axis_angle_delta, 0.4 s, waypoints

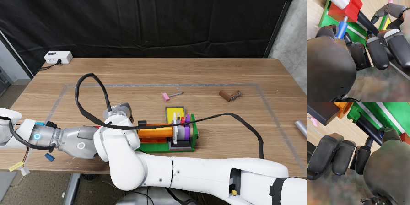R 418 152 89, 6 -13 -99, -100 -2 -6, 18, tips -54 -151 226, -52 -177 225, -27 -140 130, -8 -146 121, 9 -152 116. L 364 228 82, 66 2 -75, 3 -100 0, 14, tips -56 159 215, -57 183 216, -28 152 127, -8 158 118, 9 162 111. Camera 64 4 642, 67 3 -74, 2 -100 -2

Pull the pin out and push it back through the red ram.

right position: 0.0 0.0 0.0; gripper: 0.1; thumb: 0.0 0.1 0.0; index: 0.0 0.0 0.0
left position: 0.6 0.0 0.0; rotation: -0.12 -0.99 -0.03 0.4; gripper: 0.5; thumb: 0.0 0.0 0.0; index: 0.0 0.1 0.0; middle: 0.0 0.0 0.0; ring: 0.0 0.0 0.0
